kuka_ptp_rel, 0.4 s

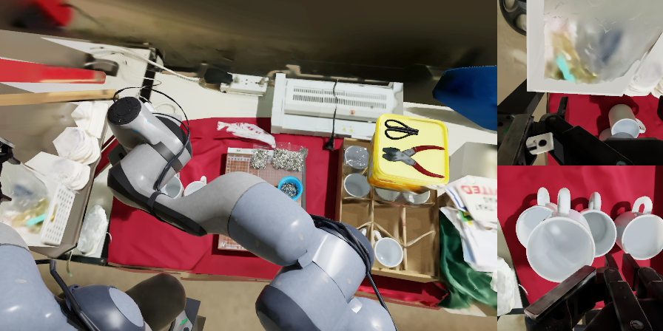R joints 40 29 21 -88 -11 113 -122, 368 323 218, 0 -2 -100, 11 -99 2, 15. L joints 48 -23 10 -130 4 107 132, 219 622 350, 0 0 -100, 97 25 0, 88. Camera 70 6 1212, 35 9 -93, 25 -97 0

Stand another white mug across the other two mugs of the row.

R: PTP_REL {A1 -2.45, A2 -9.05, A3 -1.82, A4 -13.24, A5 3.43, A6 5.29, A7 10.46}
